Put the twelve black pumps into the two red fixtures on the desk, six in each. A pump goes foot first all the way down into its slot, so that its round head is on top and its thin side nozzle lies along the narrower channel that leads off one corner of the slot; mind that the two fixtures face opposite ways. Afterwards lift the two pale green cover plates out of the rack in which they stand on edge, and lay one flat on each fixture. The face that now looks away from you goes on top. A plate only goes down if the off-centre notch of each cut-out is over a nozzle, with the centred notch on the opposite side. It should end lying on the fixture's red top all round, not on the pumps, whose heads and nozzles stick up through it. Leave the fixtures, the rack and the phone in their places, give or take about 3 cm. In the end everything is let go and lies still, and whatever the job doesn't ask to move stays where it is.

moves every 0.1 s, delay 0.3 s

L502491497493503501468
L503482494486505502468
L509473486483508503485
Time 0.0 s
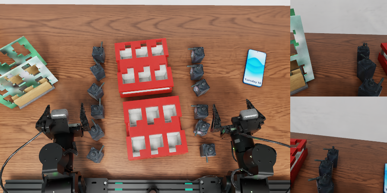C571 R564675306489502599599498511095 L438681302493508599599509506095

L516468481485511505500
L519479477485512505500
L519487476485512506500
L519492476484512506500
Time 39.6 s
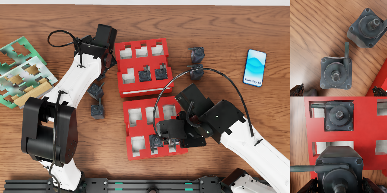C571 R527693278468595500495498600042 L456699345474587542584499554062

hold
R499502501500500499490 L496506500500500500513
R498504501500500498490 L492513500500499500513
R498509502498501497490 L491518500499499500506
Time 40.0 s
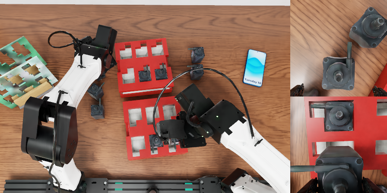C571 R527693278468595500495498600042 L456700345473587542584500554062

R499513503496501496490 L491519500
R500513502496501495490 L494514500
R500512501496501495490 L496512500
R500511502496501496490 L497511501
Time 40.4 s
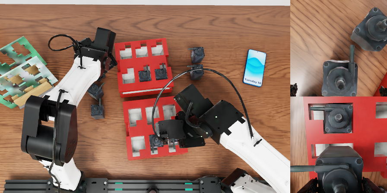C571 R526693279468595500495498600042 L455703345473586543584499555075

R500511502496501496490 L497511500
R500508502498501497490 L498510500
R500505502 L500509502
R501504502 L501508504
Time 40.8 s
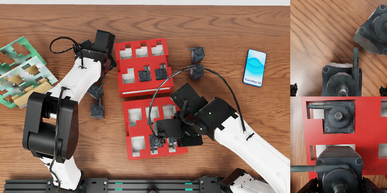C571 R526696279471596497495502600042 L454707346473586543583499555075

R501504501 L503508505
R501504501 L503504505
R501504501 L503501505
R501503501 L503498506
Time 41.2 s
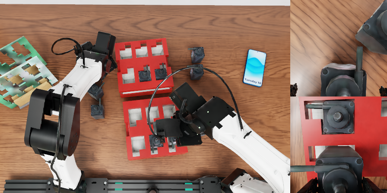C571 R526696279471596497496502600042 L454710345472587541583500556075

R500501500 L503497506
L503497505
L503497506
L502496506
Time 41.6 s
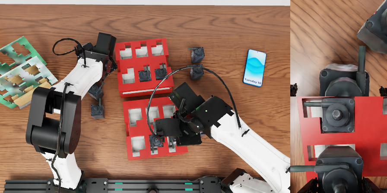C571 R526697279473596496496503600042 L454711345472587541583501556075

L502496506
L502496504
L502498502
L501499501
hold
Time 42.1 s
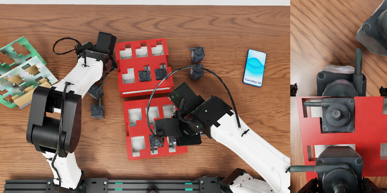C571 R526697279473596496496503600042 L454711346472587541583500556075

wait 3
R501507498502500502490 L501499500500501500460
R503513497505500505490 L501499500500501500460
R506522493504500503490 L500499500500501500460
R506523494 L500498500500500500460
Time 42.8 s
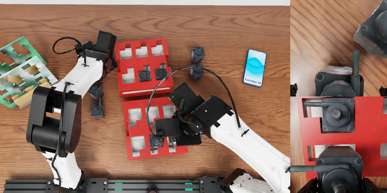C571 R526698279473596497496502600042 L454711347472587542583500555064

R505524495 L501486504502500499460
R505523496 L502473508504500499460
R505519496 L502460508504501499490
R505517496 L501451505503502500490
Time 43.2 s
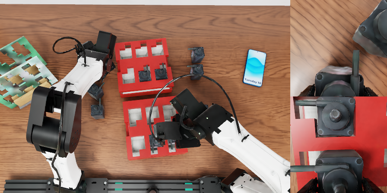C571 R526704279469595501496497600042 L455711347473587542584500555041

R505512496498500499522 L507445505504506499490
R504509496498500499522 L513440508506508499490
R504507496498500499519 L516444508507509499490
R506506489495500498500 L525453509506510499490
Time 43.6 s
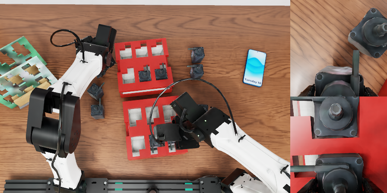C571 R526708279468595502496497600043 L455704348474588541585501553041

R505505489495499498500 L533462509504511499490
R505503490495499498500 L538466511504511499490
R504502491495500499500 L528478509502508500490
R502493493496499499500 L526488508500507501490
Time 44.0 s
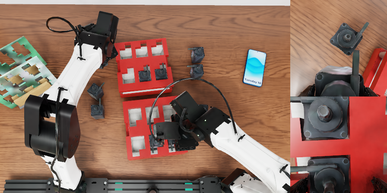C571 R525708281467594505496493600062 L461690352478586546589498546041

R501484495497499500500 L529492507498508501490
R496475501500499502500 L534487511499509501490
R494477504502500503500 L528487508500507500490
R501476503501504503500 L528486508501507500490
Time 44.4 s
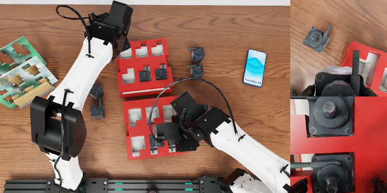C571 R527707280470595502496496600062 L472682356484585551593496536041

R509473501500508502500 L529486508500508500490
R512467504500511503500 L534485512501509500490
R508473506501510503500 L527489508500508500490
R518480509501512503500 L526505505499508501490
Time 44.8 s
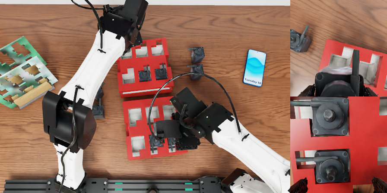C571 R527700280470595502498497600062 L483677360489584553596496527041

R529484510500515502500 L525518504497509502490
R534484511500516502500 L524525505497509503490
R534482512501515502500 L516529503498508502490
R535483512501515502500 L509530501499505501490
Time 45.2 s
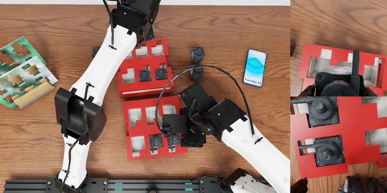C571 R531694283469595506510497599062 L492675363494584554598495518041

R534484511502513502500 L500531496498503501490
R529498507501512502500 L497521493497502501490
R524510503499511501500 L496507493
R520519497497510501500 L497497496
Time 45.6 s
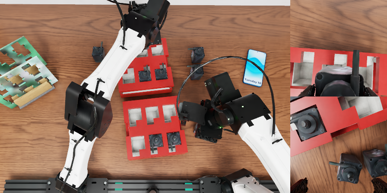C571 R543690288472595511531498595062 L498685365497584554599496511041

R516521494497508501500 L496496496
R510521493497505501500 L496495496
R504519493498503501500 L496495496
R502518492 L497493497
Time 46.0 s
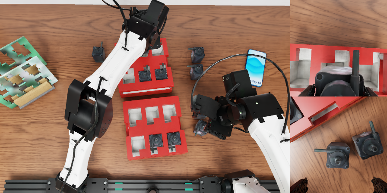C571 R551693291474595515546498589062 L498690364497585552600497509041

R502516492498502501500 L497491498
R501514493498502501500 L498490499
R501514493498502501500 L499492500
R502514492497502501500 L499496501
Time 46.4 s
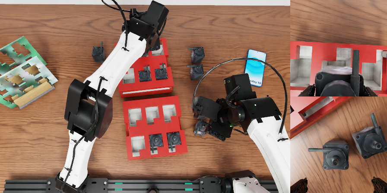C571 R552697291474595516547498588062 L497691363497586551600498509041

R502515491497502501500
R501512492497502501500
R501510492497501501500
R501507493497501501500
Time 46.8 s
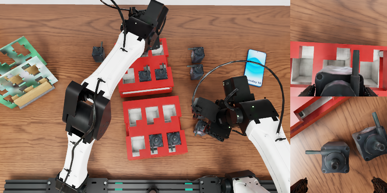C571 R552700291474595516548498588062 L497688363498585552600497509041

R501507492497501501500
R501507492497501501500
R501507492497501501500
R501505495
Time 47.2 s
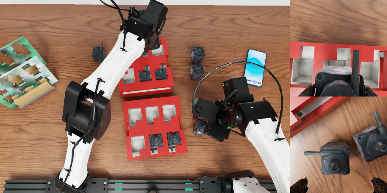C571 R552701291474595517548498588062 L497688363498585552600497509041

R501502497
hold
hold
hold
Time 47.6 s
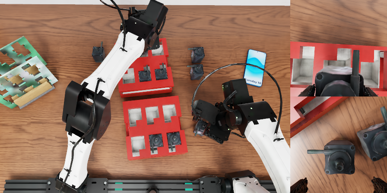C571 R552703289474595514549500587062 L497688363498585552600497509041

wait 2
R502509498500500500505 L500504501
R503516496500501500505 L499506502499501501490
R503515495 L499506502
R501513497 L500510501
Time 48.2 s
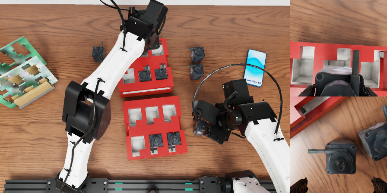C571 R552704289473595514549501587064 L497688363498585552600497509041

R500511500 L501512501
R500511500 L501515501498501501490
R500509499 L500517499496501502490
R499508501 L500518498496501502490
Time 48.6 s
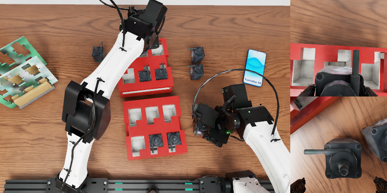C571 R553709288473595514550501586066 L497688364498585553600497509041

R499509502 L500520498496501502490
R498510503 L500522499495501502490
R498510502 L500523498495501503490
R498508502 L500523498495501503490
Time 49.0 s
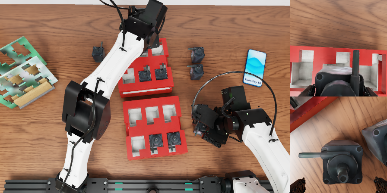C571 R553711289473595516550500586066 L497688365498584554600496509041

R499506501 L500521499496501502490
R499504500 L500519499496501502490
R499503499 L500518498496500502490
R499503499 L500518498496500502490
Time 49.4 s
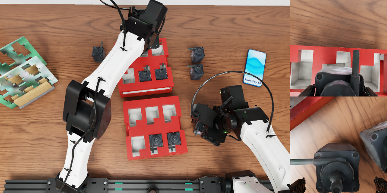C571 R553713290473595516551500586066 L497689365498585553600497509041

R499503499 L500518498496500502490
R499502499 L500518498496500502490
R499502499 L500515498497500502490
L500509498
L500503499
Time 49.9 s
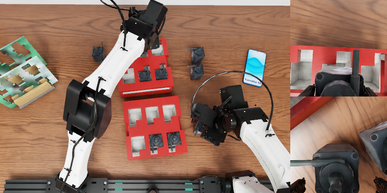C571 R553714290473595515551501586066 L497691365497586552600498509041

L500502499
L500501499
L500502499
hold
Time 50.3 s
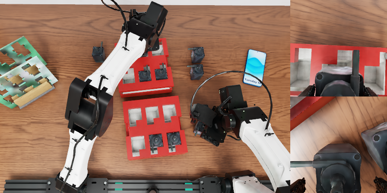C571 R553714290473595515551501586066 L497693365497586551600499509041

L500502499
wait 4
R501500500500500499460 L500507499
R501500500500500499460 L499514498501500499490
R501499500501500499460 L499519498
R501498501501500499460 L499517498
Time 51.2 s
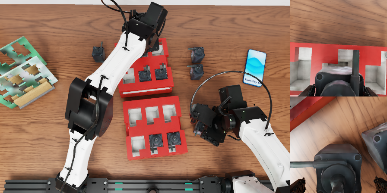C571 R553714290473595514550501586056 L497694364496586550600499509041

R501486505502500500460 L501511500
R500474510504500500460 L501511500
R499460511505498500490 L501508500
R498447515507496501490 L501508498
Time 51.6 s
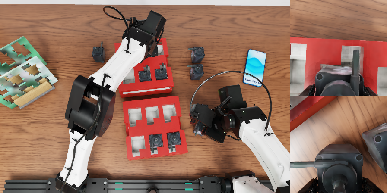C571 R552714289473595514550501586041 L496703364496587550600499509041

R498456516509496501490 L501508496
R494458515509491502490 L501508496498501499523
R490455512506487502490 L501507496498501499523
R487450514507485502490 L501507496498501499519
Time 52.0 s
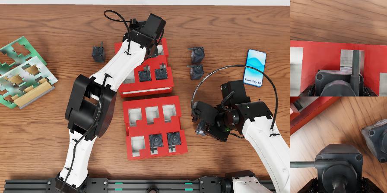C571 R553706289474596512550502587041 L496704365496585552600499509041

R478455519507483503490 L502506496497501498500
R470462520506483503490 L503504496497501498500
R465465520504482503490 L503502496497501498500
R473471515504487503490 L502502496497501498500
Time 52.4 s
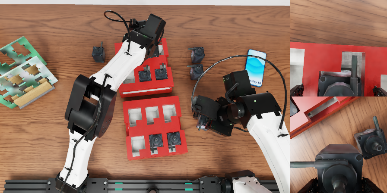C571 R551694292474596513541500591041 L496704365495584553600500510062

R471473516504487503490 L503492498498501498500
R468474516503486503490 L504482500499501498500
R462473520503484503490 L506472504501501497500
R470477517503487504490 L507470508503501496500
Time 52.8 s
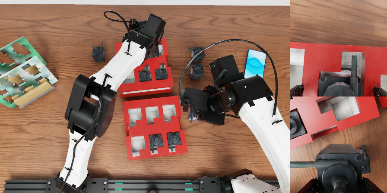C571 R542686296472595510527498596041 L496704365495585553600500509062

R471492513502485503490 L497468507504502497500
R469504512500483503490 L486469501502504498500
R471508509499483502490 L482469500502504499500
R480511509501488503490 L470468500503504498500
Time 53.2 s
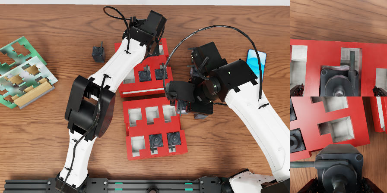C571 R532682301470595507514498599041 L496701364496586551600500509062

R488511507504491505490 L463471501505505498500
R493516504503493505490 L458475502506506498500
R497515496499494503490 L464476503505505500500
R497506496499496502490 L451476503505503503500
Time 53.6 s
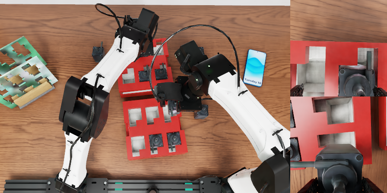C571 R526688305470595502501498600041 L489699363499587550600499505063

R496500498500497503490 L441477504506502504500
R495498499500497503490 L433478504506501505500
R496498498500497503490 L439479505506499507500
R496497499500497503490 L438481506506499508500
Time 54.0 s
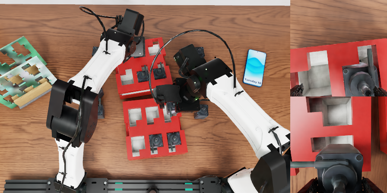C571 R526693304470596501498498600041 L485699363508586550600493497063

R496497499500497503490 L447482505506501506500
R496497499500498503490 L463480503506505503500
R497497499 L473476503507506501500
R498498500 L483475504507505499500
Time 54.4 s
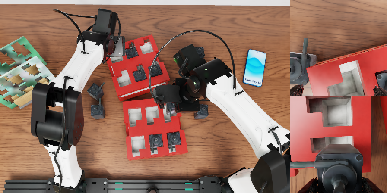C571 R526693304470595501497499600041 L464700363503586551600498498063

R499498500 L491481503506505499500
L495486503506505498500
L496489502506504498500
L496489502505503498500
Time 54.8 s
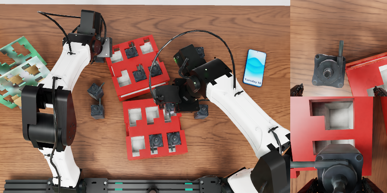C571 R525693303468595500496499600041 L456699363503585552600500495063

L496487503505503498500
L496486504506502498500
L496488504505502499500
L496488503505502499500
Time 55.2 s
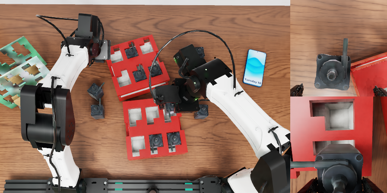C571 R525693303468595500496499600041 L455702363504585553600500493063

L497485504505502498500
L498485503504501498500
L499483503504501498500
L499483503504501498500
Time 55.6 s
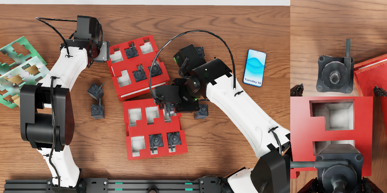C571 R525693303468595500496499600041 L454704363504584554600500492063

L499483504504501498500
L499483504504501499500
L500483503504501499500
L500485503504501499500
L500489503
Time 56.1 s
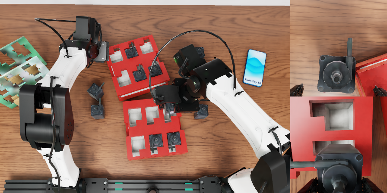C571 R525693303468595500496499600042 L454704363505584554600499491063

L500496502
hold
hold
hold
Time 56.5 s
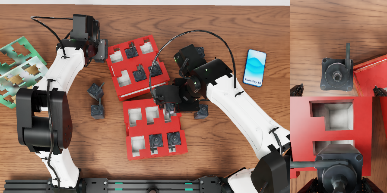C571 R525692303468595500496499600042 L454700363507582556600499491063

R500502501 L499509504
R500504501499500499490 L498516506
R500504500 L497519503
R500507501498500498490 L497528499496499501500
R500510501497500498490 L498534497494499501500
R500512501496500498490 L498538495493499501500
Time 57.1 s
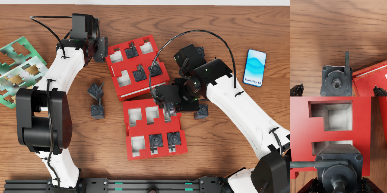C571 R525692304467595501496498600042 L454698366507579560600499490063

R500513501496500498490 L498536494493499501500
R500514501496500498490 L498533495494499501500
R500514501496500497490 L499531497494499501500
R500515500495500497490 L500532497494499501500
